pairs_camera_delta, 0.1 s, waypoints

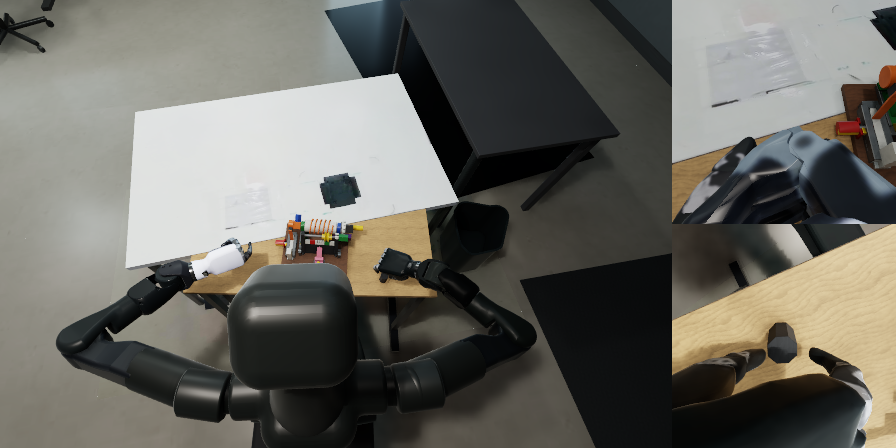R 164 170 1124, -7 51 86, -92 -37 14, 35, tips -22 103 165, -24 158 181, -27 98 112, -46 102 113, -63 103 107. L -304 63 1062, 7 -29 95, 100 7 -5, 46, tips 47 103 159, 50 171 163, 42 111 103, 62 113 95, 77 117 89. Camera 1125, 2 -47 -88

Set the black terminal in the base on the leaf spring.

R: position x=+2 y=+9 z=+17 rotation rx=-0.2 ry=-0.6 rz=+0.4 grip=+4 thumb thumb_x=+0 thumb_y=+1 thumb_z=+0 index index_x=+0 index_y=-1 index_z=+0 | L: position x=+0 y=-1 z=+0 rotation rx=+0.7 ry=-0.2 rz=-0.2 grip=+6 thumb thumb_x=+0 thumb_y=+1 thumb_z=+0 index index_x=+0 index_y=+0 index_z=+0 middle middle_x=+0 middle_y=+0 middle_z=+0 ring ring_x=+0 ring_y=+0 ring_z=+0
